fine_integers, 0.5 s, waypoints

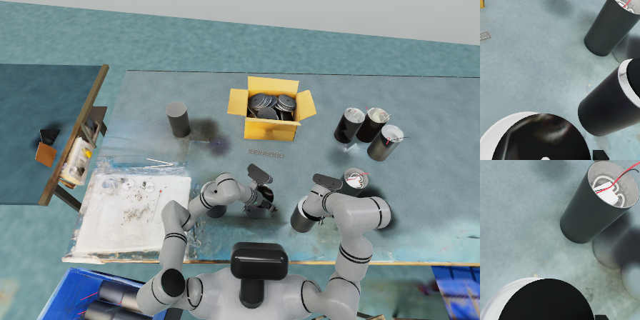R 307 -315 171, 19 -39 -90, -41 -86 29, 0. L 339 -92 172, 16 -54 -83, -71 -65 29, 0. Camera -82 45 1189, 53 0 -85, 2 -100 2
30720,-31523,17117,27030,-5386,3816,0,33871,-9170,17220,24470,-9644,4908,0

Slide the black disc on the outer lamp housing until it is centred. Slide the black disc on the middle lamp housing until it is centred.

31321,-30353,17136,27028,-5421,3818,0,35052,-8102,17233,24466,-9588,4921,0
